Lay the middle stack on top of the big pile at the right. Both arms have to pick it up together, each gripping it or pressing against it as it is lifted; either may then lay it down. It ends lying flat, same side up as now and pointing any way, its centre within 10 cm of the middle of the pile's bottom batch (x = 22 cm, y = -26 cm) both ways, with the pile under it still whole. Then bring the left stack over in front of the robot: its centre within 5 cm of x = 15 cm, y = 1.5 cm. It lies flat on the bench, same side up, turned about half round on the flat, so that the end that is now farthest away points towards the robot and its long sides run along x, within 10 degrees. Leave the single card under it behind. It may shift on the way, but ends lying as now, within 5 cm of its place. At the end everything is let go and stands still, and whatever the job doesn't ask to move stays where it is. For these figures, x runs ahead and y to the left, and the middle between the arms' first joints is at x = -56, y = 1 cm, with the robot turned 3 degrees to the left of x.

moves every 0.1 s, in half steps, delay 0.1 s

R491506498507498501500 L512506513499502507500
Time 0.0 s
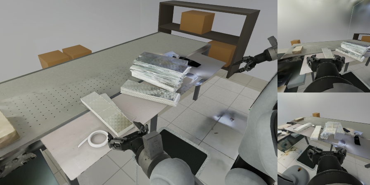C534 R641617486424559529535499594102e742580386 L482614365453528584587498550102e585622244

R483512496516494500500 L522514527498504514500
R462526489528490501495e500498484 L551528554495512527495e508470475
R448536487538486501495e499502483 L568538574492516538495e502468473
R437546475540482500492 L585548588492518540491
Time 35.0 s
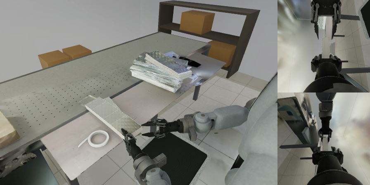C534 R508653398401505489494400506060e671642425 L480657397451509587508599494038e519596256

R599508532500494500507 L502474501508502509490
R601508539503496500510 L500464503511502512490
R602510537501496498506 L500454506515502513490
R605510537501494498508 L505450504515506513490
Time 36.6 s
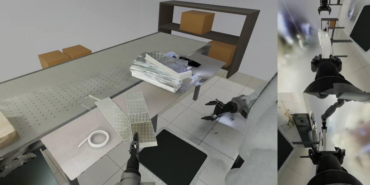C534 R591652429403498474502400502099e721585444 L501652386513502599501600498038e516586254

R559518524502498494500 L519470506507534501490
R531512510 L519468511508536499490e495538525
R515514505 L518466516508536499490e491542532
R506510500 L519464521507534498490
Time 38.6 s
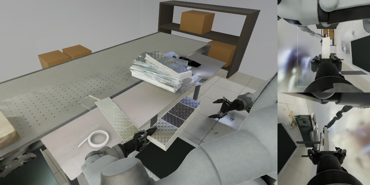C534 R599653432404500473500400500101e721578446 L523651392578503562499600496038e498586290

R503504500 L497472510507498495490
L497472510507498495490
L497472510505498494490
L497472510505498494490
L497472510507498495490
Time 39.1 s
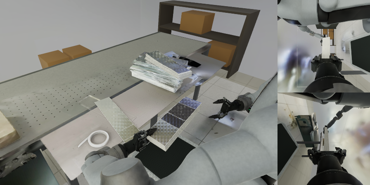C534 R599654432404500473500400501101e721579446 L523651392578503562499600496038e498586290

L497472510507498495490
R486500501500492500500 L497472510507498495490
R472498502500484500500 L497472510505498494490
R444490513502476504500 L497472510505498494490
R430488514502468504500 L497472510507498495490e493484515
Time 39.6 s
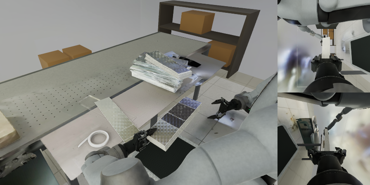C534 R595654431408501461498400502101e719585446 L523651392578503562499600496038e498586290

R428486523502470504500 L497472510507498495490e491480516
R435488526503474503500 L498472512505500494490
R444492523503476503500 L500470513505498494490
R449494520502478504500 L498470512507498495490e498492506
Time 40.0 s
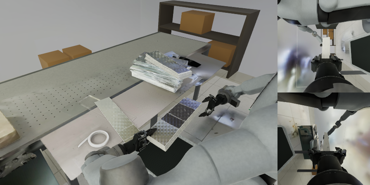C534 R583653433418501442498400501101e711598448 L523651392579503562499600496038e497585292

R460494516500484503500e431490565 L497472510507498495490e495490509
R473500513501486498500e440474561 L498474512507500495490
R488502508501492498460 L497472513508498494490
R495500506502498501460 L495472512505498494490
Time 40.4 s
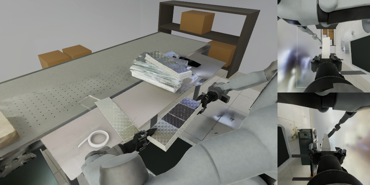C534 R577653436424501435499400500092e702599455 L523651392579503562498600497038e497584292

R497498500500500500460 L495472509505498494490
R496498499500500500460 L495472509507498495490
R497496497500498500460 L495472512507498495490
R498496499500498503460 L495472512507498495490
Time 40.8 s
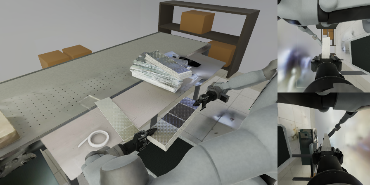C534 R577652436424500435499400501044e701599456 L523651391579503562499600496038e497585291

R498502499502500501460 L495474512507498495490
R498504499501500498460 L497474510507498495490
R500504497501500498460 L497474510507498495490e498492506
R500498497 L495472512507498495490e495488509
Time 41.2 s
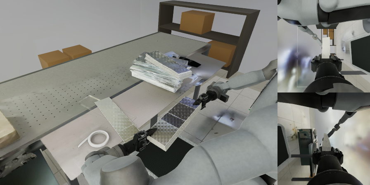C534 R577652436424500435500400501043e701598456 L523651391578503562499600497038e498585291

R500492500 L497472513507498495490
R500482500499500502490 L497472513507498495490
R501476498e498474514 L497474513505498497490
R500476497e497470516 L497476510505498497490
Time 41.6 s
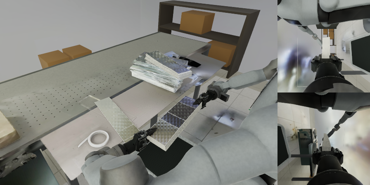C534 R577650436424499435500400501042e701597457 L523650392578502562500600497038e497585291

R498476499 L497478510505498497490
R497484497 L497480510e496492507
R497488497 L496482507e496492507
R498490496 L496484507
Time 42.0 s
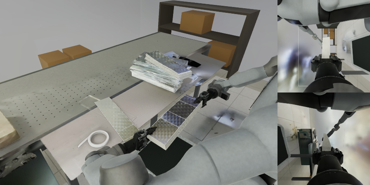C534 R577648436424500435499400501042e701594458 L523649392578501562500600498038e497584292

R498490496 L496484507
R497490497 L496484507
R497492497 L496484507
R497492497 L496484507
R498492496 L496486507
R498492496 L498488506
R498492496 L498488506
R498492496 L498488506
R498492496 L498490506
R498494496 L498490506
R497494497 L498490506
R497494497 L498490506
R497496497 L499490504
R498496496 L499490504
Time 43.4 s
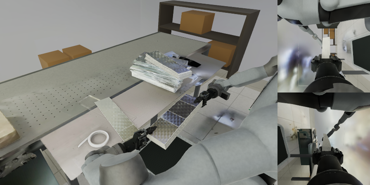C534 R577648436424500435500400501042e701593458 L523649392578501563500600498038e497584292

R498496496 L499492504
R498496496 L500492503
R500496497 L500492503
R500496497 L500492503
R500498497 L500492503
R498498496 L500492503
R497498497 L500492503
R498498499 L500494503
L500494503
L502494501
L502496501
L502496501
L502496501
L502496501
L502496501
L502496501
L502496501
L502496501
L502496501501502498514
L502496501501502498509
L501500498498500499507
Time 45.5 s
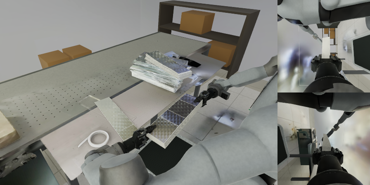C534 R577647436424499435500400502042e701593458 L522645394578498563501600501047e497584292

R500502497 L502514491e497494503
L504516493e496494507
L505516491
L505516491496502502510
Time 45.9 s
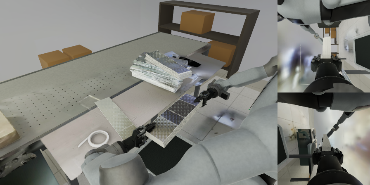C534 R577647436424499435500400502042e701594458 L522645394577498564502600501048e497584292

L505516494496502502510
L505516494496502502507
L504516493
L505518491
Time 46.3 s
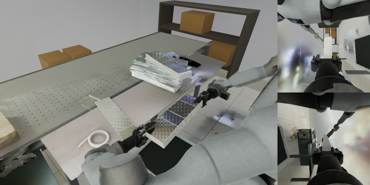C534 R577647436424499435500400501042e701594458 L522645394577498564502600501059e497584292

L505518491
L505518491
L505518491496502502513
L505518491496502502513
L502518491496502502509
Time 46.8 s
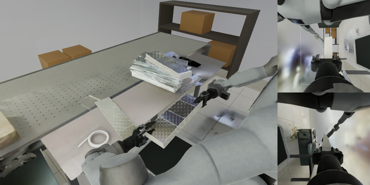C534 R577648435424500435499400501042e701594458 L522645394577497563503600501070e497584292

R499496502 L501520490495502503500
R499496502 L501518490
R499496502 L501518490
R499496502 L501518490
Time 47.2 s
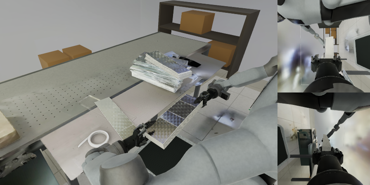C534 R577648436424500435500400501042e701593458 L523645394578497563503600501073e497584292

L501520490
L501520490
L499518492
L499518492
L499518492
